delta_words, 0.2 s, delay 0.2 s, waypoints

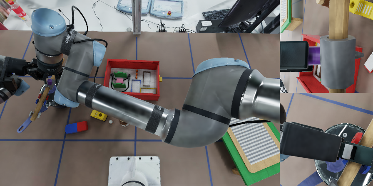R -384 523 258, -49 86 -12, 79 50 35, 36. L -401 565 323, 86 50 11, -49 87 -12, 23. Camera 788, 1 93 36, 100 -1 0

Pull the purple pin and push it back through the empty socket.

R left 4 near 3 tipaway 0 open 1 L up 1 tipaway 0 close 23
